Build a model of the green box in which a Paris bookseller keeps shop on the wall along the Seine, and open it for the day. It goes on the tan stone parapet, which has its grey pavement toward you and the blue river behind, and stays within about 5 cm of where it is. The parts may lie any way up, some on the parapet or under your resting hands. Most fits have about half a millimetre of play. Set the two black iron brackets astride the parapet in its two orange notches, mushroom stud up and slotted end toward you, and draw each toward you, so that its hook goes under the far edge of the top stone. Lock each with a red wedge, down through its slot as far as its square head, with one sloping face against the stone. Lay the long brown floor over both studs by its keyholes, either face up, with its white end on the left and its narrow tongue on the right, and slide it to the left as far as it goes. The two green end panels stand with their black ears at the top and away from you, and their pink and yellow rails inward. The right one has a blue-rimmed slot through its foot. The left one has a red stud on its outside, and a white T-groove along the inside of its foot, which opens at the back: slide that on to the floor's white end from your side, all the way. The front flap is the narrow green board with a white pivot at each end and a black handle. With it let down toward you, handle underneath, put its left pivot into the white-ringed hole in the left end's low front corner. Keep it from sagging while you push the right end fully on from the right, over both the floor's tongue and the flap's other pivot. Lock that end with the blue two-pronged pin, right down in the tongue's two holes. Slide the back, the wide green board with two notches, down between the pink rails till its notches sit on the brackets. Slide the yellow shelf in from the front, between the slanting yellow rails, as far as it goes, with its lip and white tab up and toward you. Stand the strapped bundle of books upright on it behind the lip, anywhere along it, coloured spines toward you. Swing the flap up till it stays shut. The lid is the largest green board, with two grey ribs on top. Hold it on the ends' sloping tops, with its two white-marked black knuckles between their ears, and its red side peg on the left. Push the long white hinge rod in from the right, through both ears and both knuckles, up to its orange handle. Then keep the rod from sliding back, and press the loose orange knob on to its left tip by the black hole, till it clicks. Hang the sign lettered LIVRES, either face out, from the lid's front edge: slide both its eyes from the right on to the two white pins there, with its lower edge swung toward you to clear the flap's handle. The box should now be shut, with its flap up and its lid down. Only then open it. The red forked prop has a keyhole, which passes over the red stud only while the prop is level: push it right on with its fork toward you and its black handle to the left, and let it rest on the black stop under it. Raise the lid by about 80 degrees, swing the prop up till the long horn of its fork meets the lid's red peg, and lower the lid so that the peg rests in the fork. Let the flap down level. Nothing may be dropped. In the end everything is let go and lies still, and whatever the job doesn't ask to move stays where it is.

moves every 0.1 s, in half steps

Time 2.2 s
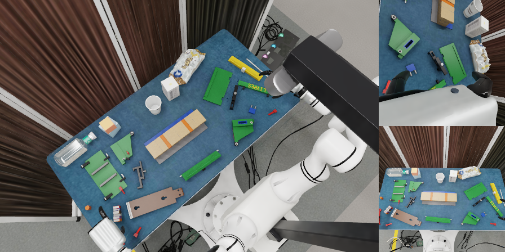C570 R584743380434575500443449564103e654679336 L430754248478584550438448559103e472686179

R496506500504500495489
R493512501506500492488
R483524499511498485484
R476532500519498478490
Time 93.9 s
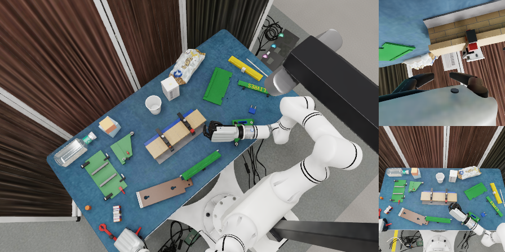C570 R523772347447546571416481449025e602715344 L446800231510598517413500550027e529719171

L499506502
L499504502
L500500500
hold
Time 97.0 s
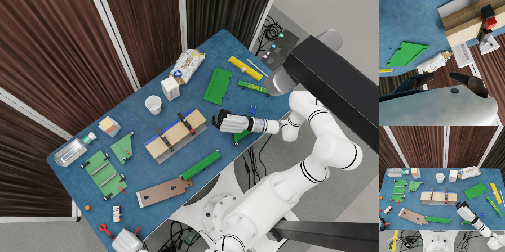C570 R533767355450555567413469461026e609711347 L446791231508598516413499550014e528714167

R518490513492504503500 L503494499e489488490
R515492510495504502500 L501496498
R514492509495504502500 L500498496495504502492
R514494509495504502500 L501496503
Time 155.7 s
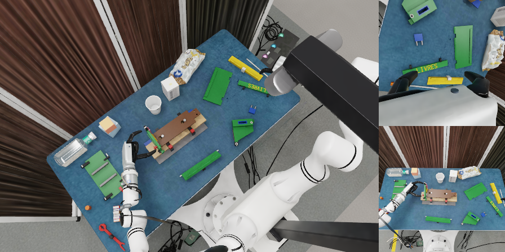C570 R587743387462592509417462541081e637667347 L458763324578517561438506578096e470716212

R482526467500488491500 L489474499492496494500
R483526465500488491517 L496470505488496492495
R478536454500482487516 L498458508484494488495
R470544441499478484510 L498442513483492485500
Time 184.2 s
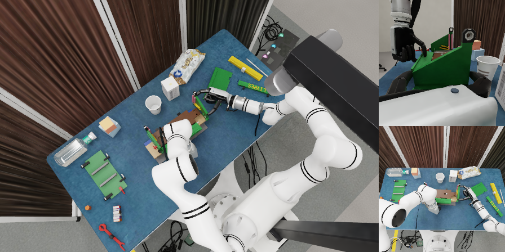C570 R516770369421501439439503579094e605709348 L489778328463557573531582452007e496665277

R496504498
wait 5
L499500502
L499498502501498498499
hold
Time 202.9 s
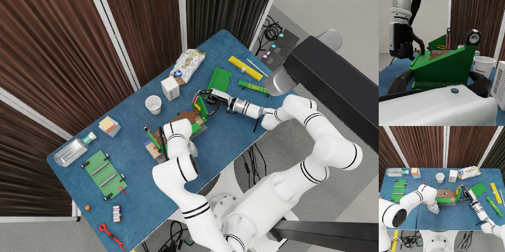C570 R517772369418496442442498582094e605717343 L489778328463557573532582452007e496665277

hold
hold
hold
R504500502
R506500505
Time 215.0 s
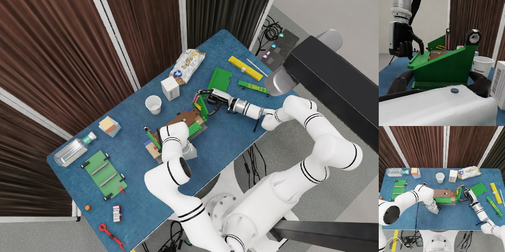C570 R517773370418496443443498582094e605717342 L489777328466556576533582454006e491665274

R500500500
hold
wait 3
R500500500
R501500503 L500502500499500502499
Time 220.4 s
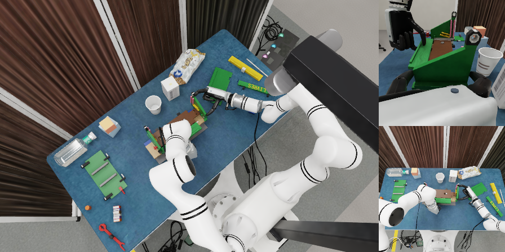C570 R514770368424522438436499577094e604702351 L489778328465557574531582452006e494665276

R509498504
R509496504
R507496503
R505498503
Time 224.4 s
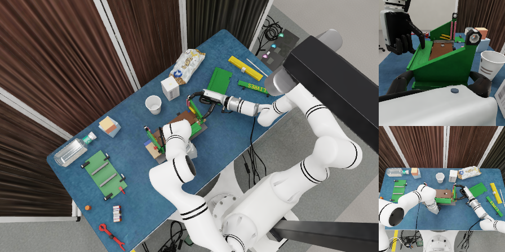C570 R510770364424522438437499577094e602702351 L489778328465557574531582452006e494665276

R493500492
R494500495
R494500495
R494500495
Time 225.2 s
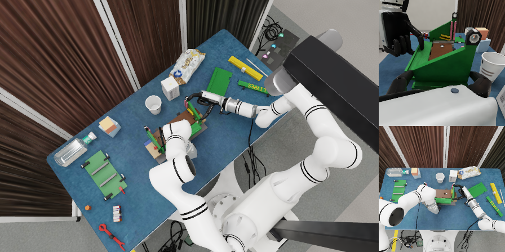C570 R508770363424522439437499578094e601702350 L489778328465557574531582452006e494665276

R491500491
R500500500
R500500500
hold
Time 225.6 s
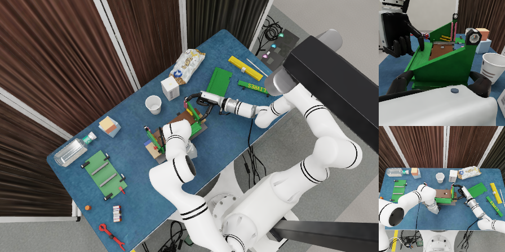C570 R507770362424522438437499577094e600703350 L489778328465557574531582452006e494665276

hold
hold
L501500498500500500525
L500500500500500500525
R500500500 L500500500500500500513
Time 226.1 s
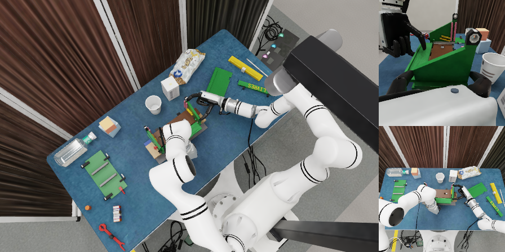C570 R507770362424522438437499577094e601703350 L489778328465557574531582452017e494665276

R499500497 L500500500500500500505
R497500496
R495500496
R495500496
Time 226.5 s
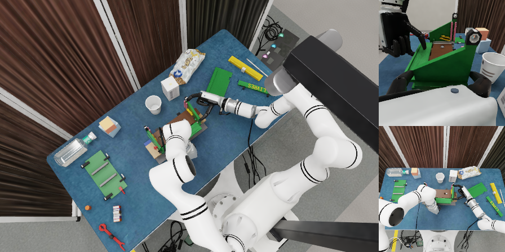C570 R507770362424522439437499578094e600703350 L489778328465557574531582452018e494665276

R495500493
R495500493
R495500493
R495500496
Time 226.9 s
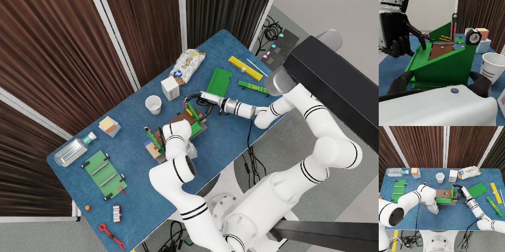C570 R507770362424522439437499578094e600703350 L489778328465557574531582452018e494665276

R495500496
R495500496
R497500496
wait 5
R502500501500502500515
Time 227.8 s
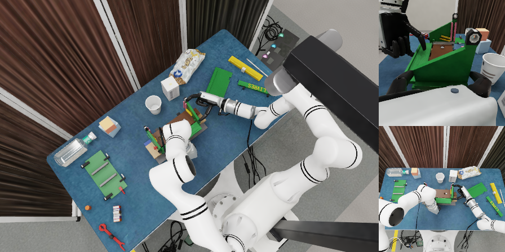C570 R506770362424522439437499578094e600703350 L489778328465557574531582452018e494665276

R505500503500502500515
R505500503500502500514
R505500503
R505500504
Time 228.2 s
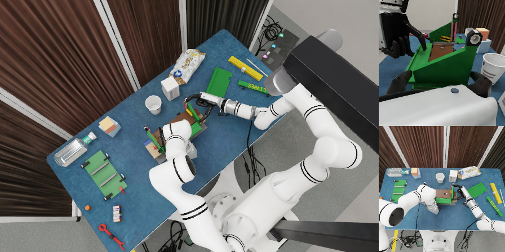C570 R507770361424522439437499578097e600703350 L489778328465557574531582452018e494665276

R505500504
R505500504
R505500504
R503500504
hold
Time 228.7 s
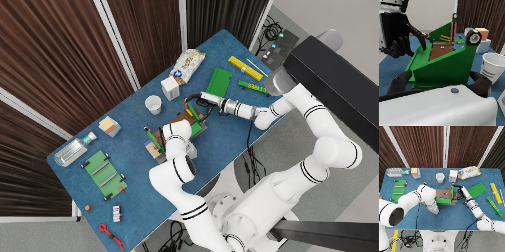C570 R507770362424522439438499578097e601703350 L489778328465557574531582452019e494665276

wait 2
R505500504 L503500495
R508498506 L508500488
R520496514501498498500 L515492474
R530494521 L517484464
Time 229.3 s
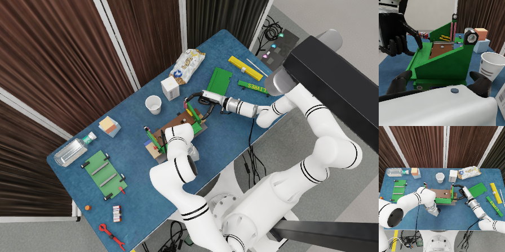C570 R510769364424522439437499578097e602701351 L492777324465557574531582451019e495661275

R547502522511496492489 L503472453498504504500
R558508519518494486489 L485464448498508508500
R554510512519492484486 L458464453498514514500
R548514507519492484491 L446470461497518516500
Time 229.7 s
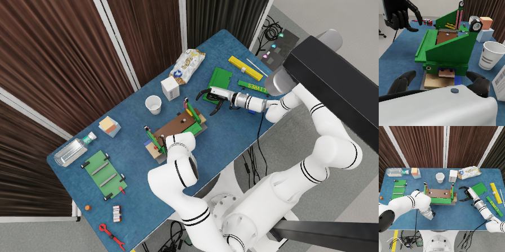C570 R520771368429536439434495575085e607697353 L488772314468557576522582447019e496652271

R545514504519492484500 L439472464496516518500
R545514504518492486492 L440474463494516517500
R543512503518492486491 L438474463495518515500
R543514503519492484500 L436474463495518515500
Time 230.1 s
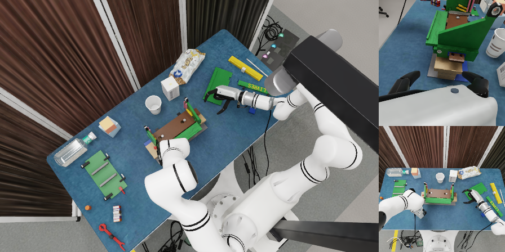C570 R528773369436550441430493571073e610693354 L478767307471556577507582443019e495647268

R528508502511496490500 L457484475497510512500e508484493
R528508502511496492491 L458484476497510512500e512484494
R537512502517494488491 L449480471496516513500
R545514504519492484500 L437476461494518517500
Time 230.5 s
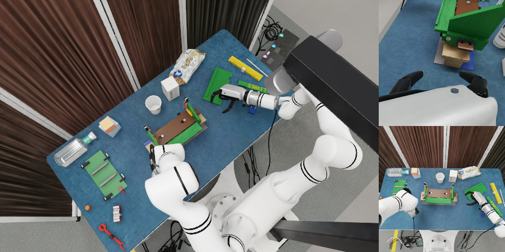C570 R535775370443562446426491567063e612691354 L468763301474556578493580440019e496643266

R527508500509496491500 L458484476497510512500
R528508502511496490491 L462484477497510512500
R539512503518492486491 L451480472497516516500
R546514506519492484500 L439476462496520518500
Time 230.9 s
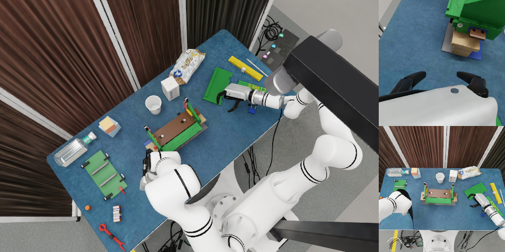C570 R542777370451572450423491563053e614688354 L459760295476556579480577439019e497640265

R545514504519492484500 L440476463494520517500
R547514503519492484500 L439474464493520519500e514488498
R546514502518492486500 L445476467494518517500e517492501
R545514504519492484500 L444476464496518518500
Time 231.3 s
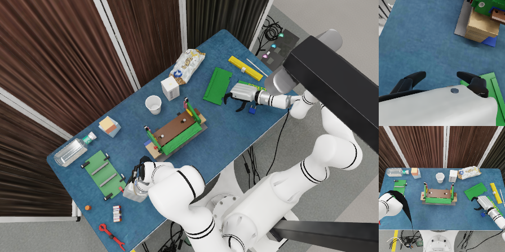C570 R552781372464585460417491556053e616686354 L445754287481557580460570441019e499638264

R547514503521492484500 L443478462493520519500
R543512503518494486500 L449480467494518517500
R547514503518494486500 L451480468494520517500
R551516504522492482500 L448480464492524521500
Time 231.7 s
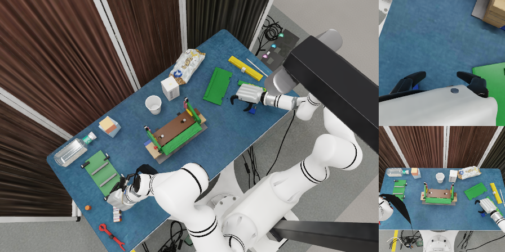C570 R562784373476593473413493550053e619685354 L435750281485558580443561445019e501639266

R541514502516494485500 L457484469492518516500
R543512503518494486500 L457484469492520516500
R555516506524490483500 L450480465492526521500
R541514502515494487500 L462484468494518517500
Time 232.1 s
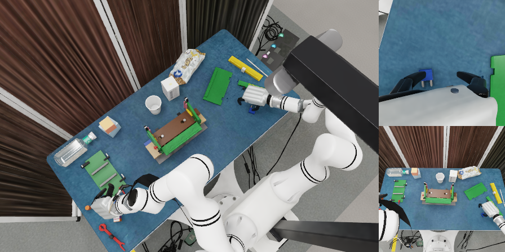C570 R571786374487598485411495544053e621685354 L426746275489560579429551452019e505646272

R541516502516494485500 L464486469494518517500
R545518504521492484500 L460484468493522519500
R536516499512496488500 L466486468493514514500
R519516498507496495500 L474490476496514513500
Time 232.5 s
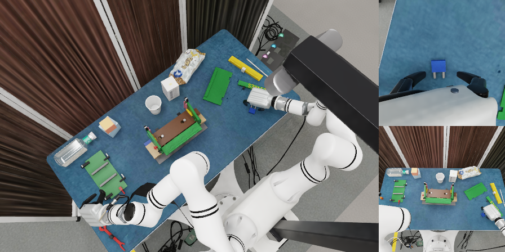C570 R579789375498600496408500540053e623687353 L419743270492562578418541459019e504657277

R513518502506496496500 L475490479495516515500
R514522498504498495500 L474490472495514515500e471538501
R509514500 L484494483497510510500e475520497
R504510500 L485494486499506506500
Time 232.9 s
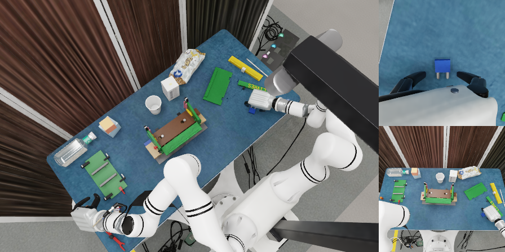C570 R581793375500600500408500539053e624690352 L415741266495564576410531468019e499665278

R500506500 L486494487497508507500
R499506497 L487496485498508508500
R499506497 L490496489498508508500
R498506499 L491498487497508507500
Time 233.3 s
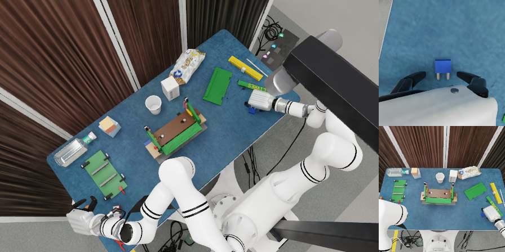C570 R581794375500600500408500539053e624691352 L412740264496565576407525474019e496669277

R498506499 L490496489497508507500
R500506500 L492498489497506505500
R501504498 L495500493
L500502496
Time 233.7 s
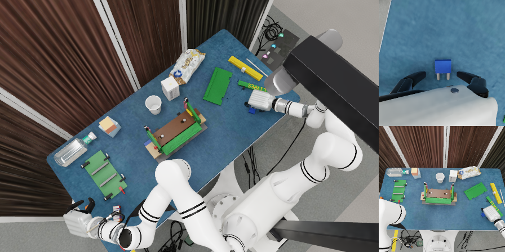C570 R582794376500600500408500539053e624692352 L411739263497566575405522477019e493672276

hold
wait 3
R498504499
R498508499
R500512500
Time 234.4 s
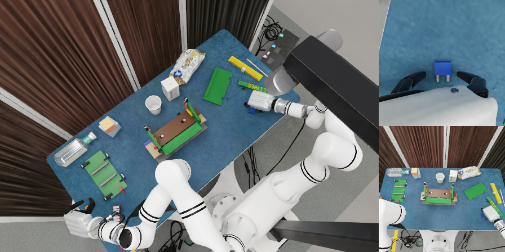C570 R581795375500600500408500539053e624693352 L411739263497566575405522477019e493672276

R500514500
R499510502
R499508502
R501510503
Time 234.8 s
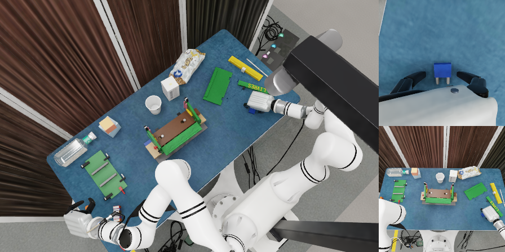C570 R581797375500600500408500538053e624695351 L411739263497566575405522477019e493672276

R502510501
R500508500
R500506500
R499506502
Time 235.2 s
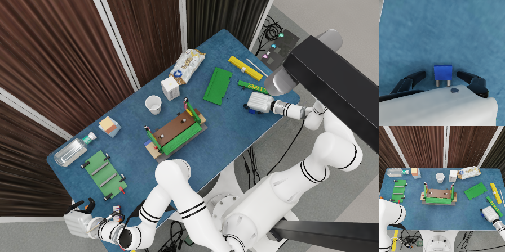C570 R581799375500600500408500539053e624696351 L411739263497566575405522477019e493672276

R501506503
R500500500
hold
R500498500
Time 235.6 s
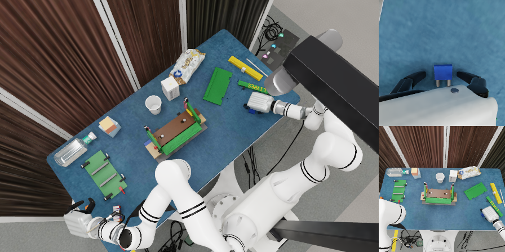C570 R581799375500600500408500539053e624696351 L411739263497566575405522477019e493672276

hold
hold
hold
R497500505502498501483
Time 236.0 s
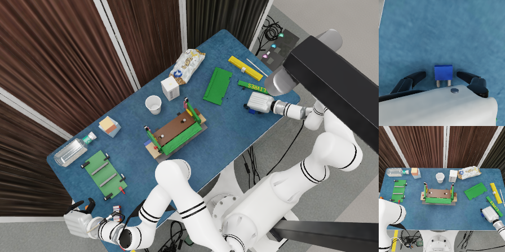C570 R581799375500600500408500539048e624696351 L411739263497566575405522477019e493672276

R497502507502496501483
R496502503500498500489
R500502500
R500502500500500500472
